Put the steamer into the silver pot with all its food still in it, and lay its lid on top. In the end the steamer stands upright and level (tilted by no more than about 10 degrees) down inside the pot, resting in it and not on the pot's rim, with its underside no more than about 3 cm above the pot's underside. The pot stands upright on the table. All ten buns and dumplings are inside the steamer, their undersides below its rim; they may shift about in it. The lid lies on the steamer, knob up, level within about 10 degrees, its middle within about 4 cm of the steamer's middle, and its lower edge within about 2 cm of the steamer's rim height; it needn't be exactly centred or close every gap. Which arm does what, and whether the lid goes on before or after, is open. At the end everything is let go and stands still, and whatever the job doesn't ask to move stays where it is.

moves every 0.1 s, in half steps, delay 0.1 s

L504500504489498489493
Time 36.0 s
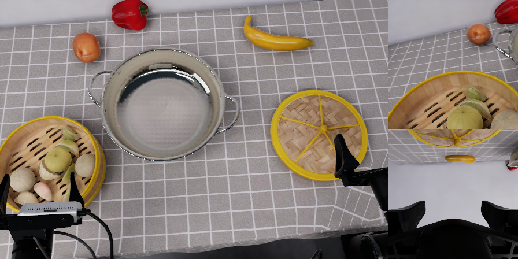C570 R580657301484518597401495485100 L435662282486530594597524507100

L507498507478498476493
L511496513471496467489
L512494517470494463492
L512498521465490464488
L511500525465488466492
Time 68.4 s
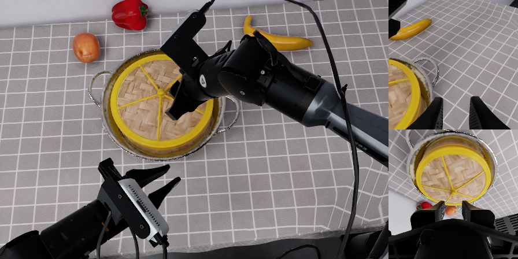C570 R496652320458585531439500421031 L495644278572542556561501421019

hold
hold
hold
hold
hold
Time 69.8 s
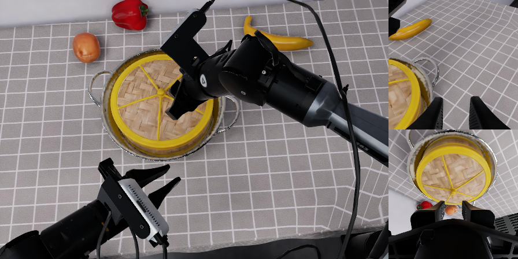C570 R496651320458585532439500421031 L495644278572542556561501421019

done
